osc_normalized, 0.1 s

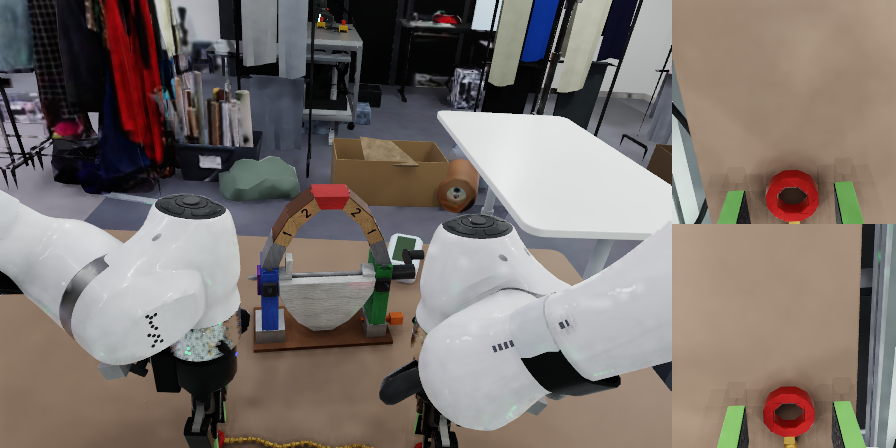R 299 -144 25, 0 -1 -100, -100 2 0, 46. L 308 146 23, 0 0 -100, 100 0 0, 46. Camera -115 16 593, 87 -3 -49, -1 -100 6

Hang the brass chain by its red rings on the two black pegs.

[0.000, 0.001, -0.012, 0.000, 0.000, 0.000, -0.05, 0.003, 0.000, -0.011, 0.000, 0.000, 0.000, -0.06]
